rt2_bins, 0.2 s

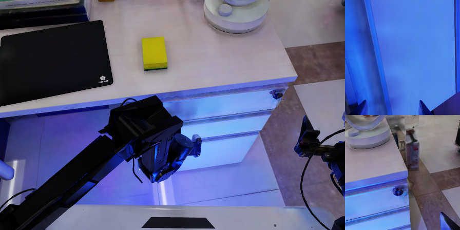R 240 -305 109, 96 -2 -27, -5 -99 -9, 87. L 374 28 -222, 82 -3 -56, -56 4 -83, 46. Camera -35 18 616, 50 1 -87, 1 -100 0

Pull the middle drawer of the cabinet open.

0 128 128 128 128 128 128 0 134 129 124 128 128 128 125
